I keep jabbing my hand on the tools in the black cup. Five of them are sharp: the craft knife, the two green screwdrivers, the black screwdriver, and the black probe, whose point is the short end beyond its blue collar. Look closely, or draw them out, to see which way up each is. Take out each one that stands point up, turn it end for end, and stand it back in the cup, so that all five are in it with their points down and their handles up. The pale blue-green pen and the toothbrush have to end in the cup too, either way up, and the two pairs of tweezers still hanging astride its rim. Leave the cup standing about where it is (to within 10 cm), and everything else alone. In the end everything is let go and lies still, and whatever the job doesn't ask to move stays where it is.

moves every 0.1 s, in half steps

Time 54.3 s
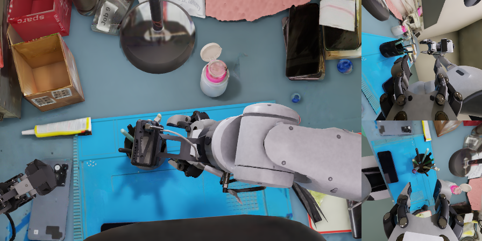C578 R497710288450585517513488598059e604664255 L446704275585497552508402482059e372646195

hold
hold
hold
hold
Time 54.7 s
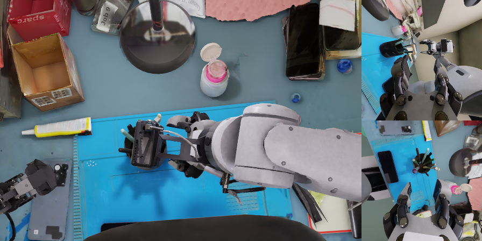C578 R497710287450585517513488598059e604664255 L446704275585497552508402482059e372646195

hold
hold
hold
hold
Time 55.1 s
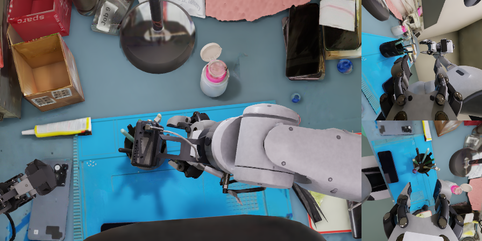C578 R497710287450585517513488598059e604664255 L446704275585497552508402482059e372646195

hold
hold
hold
hold
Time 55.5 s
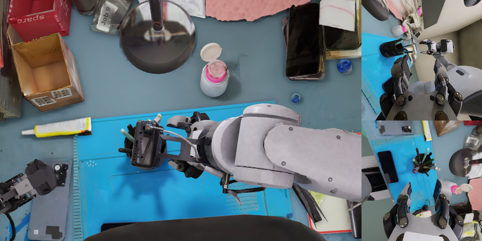C578 R497710287450585517513488598059e604664255 L446704275585497552508402482059e372646195

done
